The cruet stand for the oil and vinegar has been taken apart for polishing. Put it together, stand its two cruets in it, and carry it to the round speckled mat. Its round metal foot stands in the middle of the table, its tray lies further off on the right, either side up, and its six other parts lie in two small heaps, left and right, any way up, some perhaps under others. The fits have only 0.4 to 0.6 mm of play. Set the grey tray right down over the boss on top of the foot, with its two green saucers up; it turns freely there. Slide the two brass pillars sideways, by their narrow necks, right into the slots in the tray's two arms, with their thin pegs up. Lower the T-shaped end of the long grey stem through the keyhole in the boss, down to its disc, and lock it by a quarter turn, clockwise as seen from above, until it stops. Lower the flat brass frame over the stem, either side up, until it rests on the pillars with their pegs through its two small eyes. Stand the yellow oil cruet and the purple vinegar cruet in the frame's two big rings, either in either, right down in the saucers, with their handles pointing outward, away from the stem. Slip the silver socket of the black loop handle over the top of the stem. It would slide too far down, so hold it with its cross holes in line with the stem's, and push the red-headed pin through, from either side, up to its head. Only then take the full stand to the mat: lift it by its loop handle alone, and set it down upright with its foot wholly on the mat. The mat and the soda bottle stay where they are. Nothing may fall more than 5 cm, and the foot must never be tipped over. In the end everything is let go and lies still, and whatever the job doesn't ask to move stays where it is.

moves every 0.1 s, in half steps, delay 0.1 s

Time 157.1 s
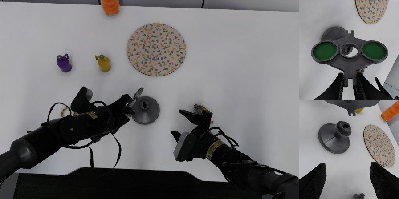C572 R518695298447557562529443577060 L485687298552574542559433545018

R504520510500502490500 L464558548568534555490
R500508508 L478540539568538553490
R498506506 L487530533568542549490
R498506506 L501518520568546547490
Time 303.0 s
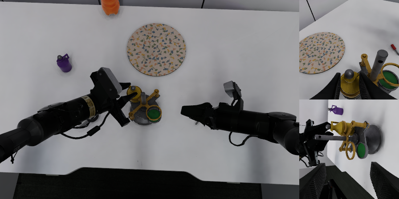C572 R526686301412540525542590504060 L483690314569555546552505415025

R514496489476520507500 L455458560490458494506
R508502494486510505500 L456454600490440492506
R504504496494506502500 L447458618490428490500
R502506496 L441466619488420491500
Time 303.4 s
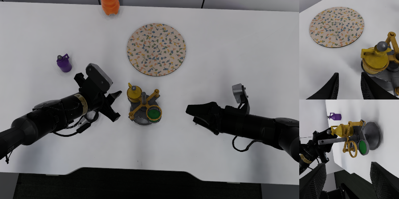C572 R528685299413540529538592489060 L471694320551568553570504429030

R502506496 L435466607489418486500
R502504496 L432464599491416486500
R502504498 L432460587495414484500
L431458577499414484500
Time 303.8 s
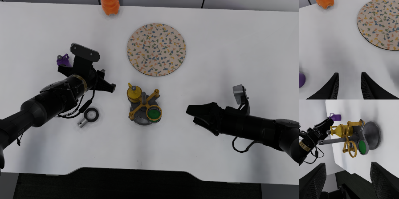C572 R528685299413540530538592488060 L458696334519576562594503467030

L433454565503416484500
L434452555507416484500
L438452543509416484500
L439452533511416483500
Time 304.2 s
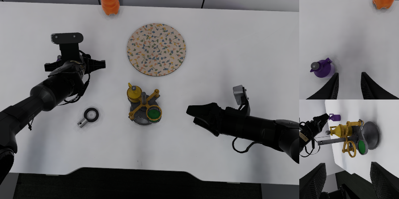C572 R528686299413540530538592487060 L444696342486577562599506514030

L447454522513422483500
L457454514515426483500
L472456511517442483500
L484458511517454483500
